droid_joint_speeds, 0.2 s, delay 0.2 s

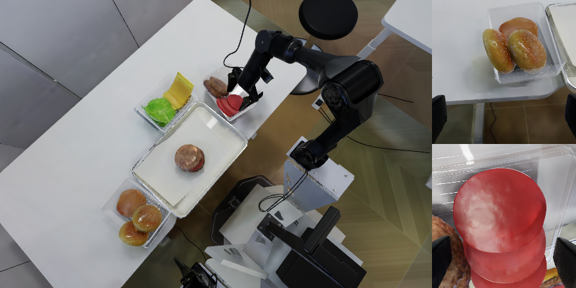R joints -13 101 -66 31 68 85, 320 -252 62, 2 46 -89, -93 34 16, 86. L joints -6 -1 -27 5 69 -6, 94 293 155, 80 4 -60, 0 -100 -7, 100. Camera 143 42 745, 16 -17 -97, -73 -68 0

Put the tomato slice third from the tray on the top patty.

[0.12, 0.07, -0.08, -0.26, 0.00, 0.63, 0.12, 0.00, 0.00, 0.00, 0.00, 0.00, 0.00, 0.00]
